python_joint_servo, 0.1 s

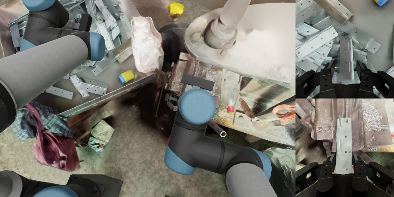R joints -180 -94 142 -161 -91 1, 421 -72 114, 39 -1 -92, -3 -100 0, 32. L joints -173 -73 113 -143 -96 92, 560 380 114, 25 -7 -97, -97 -9 -24, 43. Camera 151 -6 759, 36 11 -93, 28 -96 0
right.servo_j([-3.145, -1.639, 2.480, -2.810, -1.581, 0.023])
right.gripper.move(0.032)
left.servo_j([-3.016, -1.282, 1.975, -2.501, -1.669, 1.600])
left.gripper.move(0.043)

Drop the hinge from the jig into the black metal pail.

right.servo_j([-3.142, -1.647, 2.482, -2.806, -1.582, 0.026])
right.gripper.move(0.000)
